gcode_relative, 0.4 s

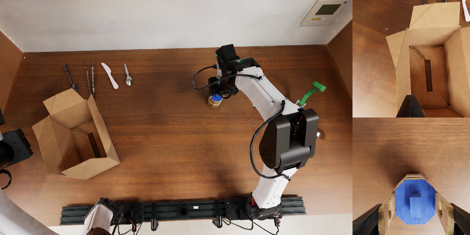R 452 -161 100, 25 1 -97, 2 -100 0, 58. L 200 418 325, 53 22 -82, 39 -92 0, 0. Camera 67 31 793, 36 -2 -93, -3 -100 0

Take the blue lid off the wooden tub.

T1 G91 G1 X-11.6 Y14.6 Z-1.6 A0.0 B0.1 C-14.9 S53.3
